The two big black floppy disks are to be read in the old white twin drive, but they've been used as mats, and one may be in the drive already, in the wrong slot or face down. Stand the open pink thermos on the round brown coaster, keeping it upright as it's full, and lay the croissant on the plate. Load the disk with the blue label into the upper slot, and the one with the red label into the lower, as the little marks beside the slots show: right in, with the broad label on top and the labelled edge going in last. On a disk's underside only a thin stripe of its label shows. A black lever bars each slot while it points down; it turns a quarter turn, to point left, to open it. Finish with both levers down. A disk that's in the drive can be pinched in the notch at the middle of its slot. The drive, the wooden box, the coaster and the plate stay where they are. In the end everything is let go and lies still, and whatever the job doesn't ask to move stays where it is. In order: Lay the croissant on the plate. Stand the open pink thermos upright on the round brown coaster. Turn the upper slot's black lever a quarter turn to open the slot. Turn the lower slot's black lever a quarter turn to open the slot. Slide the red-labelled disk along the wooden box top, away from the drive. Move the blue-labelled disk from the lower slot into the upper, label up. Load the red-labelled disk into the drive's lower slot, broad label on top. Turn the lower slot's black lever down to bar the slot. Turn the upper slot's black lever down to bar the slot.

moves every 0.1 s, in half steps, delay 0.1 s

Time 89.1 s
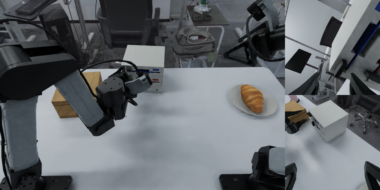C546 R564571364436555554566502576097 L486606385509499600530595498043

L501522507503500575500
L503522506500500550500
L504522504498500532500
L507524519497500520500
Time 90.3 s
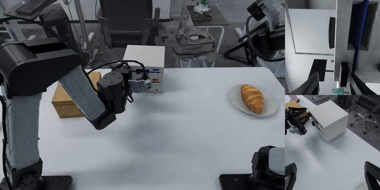C546 R564571364436555554566502576097 L485606391509499600503600501043

L511524509496502510500
L507520507497500508500
L504512504
L501504501
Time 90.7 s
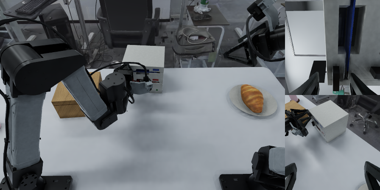C546 R564571364436555554566502576097 L486609392509501600499600499043

hold
hold
hold
L500500500499500499460
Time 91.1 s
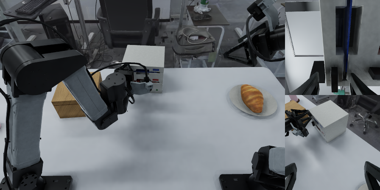C546 R564571364436555554566502576097 L486609392509501600498600499043

L500500500499500499460
L499498501500500497482
L500500500500500500492
L500500500500500500492
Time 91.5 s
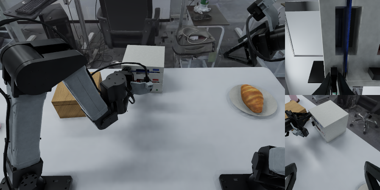C546 R564571364436555554566502576097 L487609392509502600498600499009

L500500500500500500492
L500500500499500482492
L500500500498500463492
L500502500494500431492
L500504500492500402492
L503504500490500377492
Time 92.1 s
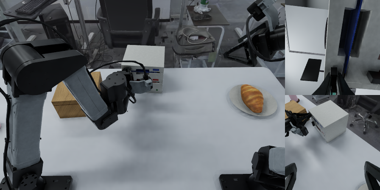C546 R564571364436555554566502576097 L487610392509502600522598496009

L503504500489500358492
L504504499489500347492
L506502500487500343492
L506500500487498354492
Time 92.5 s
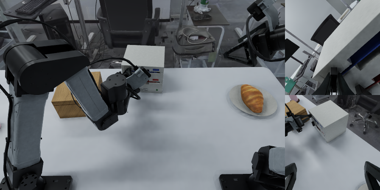C546 R564571364436555554566502576097 L487611392510502599578562491009

L506500500488498367492
L503498500492498397492
L503496500494498419492
L500496500497498448492
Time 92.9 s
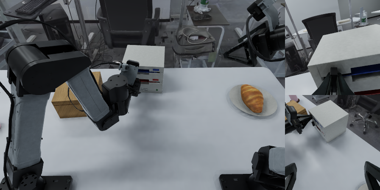C546 R564571364436555554566502576097 L488611392511502599599513489009

L500496500499496467492
L497496500499496482524
L497496500500496489524
L497496500500498492516
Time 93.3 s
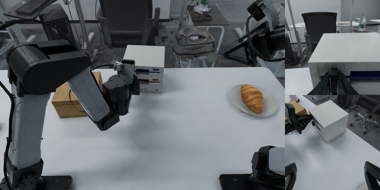C546 R564571364436555554566502576097 L488611392511502599599501489031

hold
hold
hold
hold
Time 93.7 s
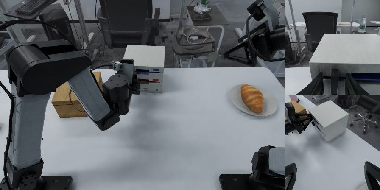C546 R564571364436555554566502576097 L488611392510502599599499490031

hold
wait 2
L498500474500500503500
L495500452501500504500
L491484428490504507531
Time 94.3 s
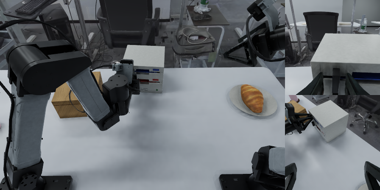C546 R564571364436555554566502576097 L487612390509502600600499491031

L490462415480506508531
L489418411467510501540
L489396411461512494536
L493400429471510481521
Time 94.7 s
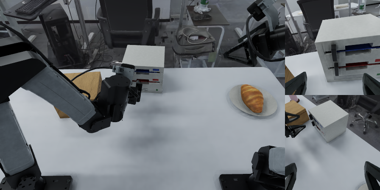C546 R564571364436555554566502576097 L484609374511530595598515484093

L511410454481508471505
L520450478489508477500
L519474488495506483500
L516482496499504487500
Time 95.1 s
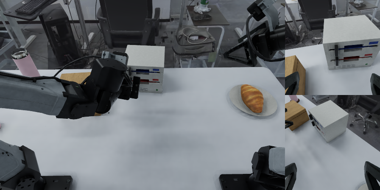C546 R564571364436555554566502576097 L484600369516536592598505481098

L513482496500504492500
L511482497502504493500
L511482497503504494500
L509484497501504496500
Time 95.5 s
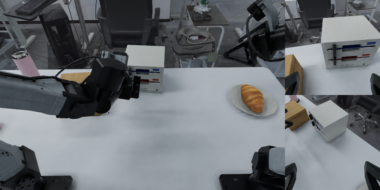C546 R564571364436555554566502576097 L485599368517536592598503481098

L507486499
L504492499
hold
hold
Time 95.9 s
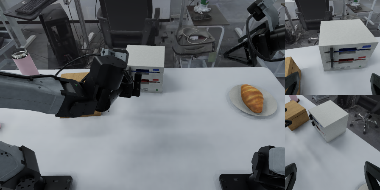C546 R564571364436555554566502576097 L486597368519535592598501479098

hold
hold
hold
hold
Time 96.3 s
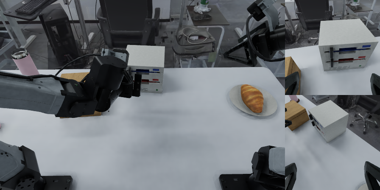C546 R564571364436555554566502576097 L486598368519536592598501479098

hold
hold
hold
hold
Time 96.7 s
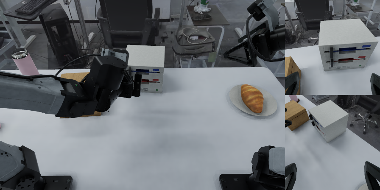C546 R564571364436555554566502576097 L486598368519536592598501479098

hold
hold
hold
hold
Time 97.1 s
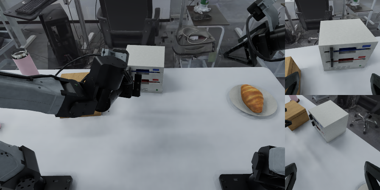C546 R564571364436555554566502576097 L486598368519536592598501479098

done
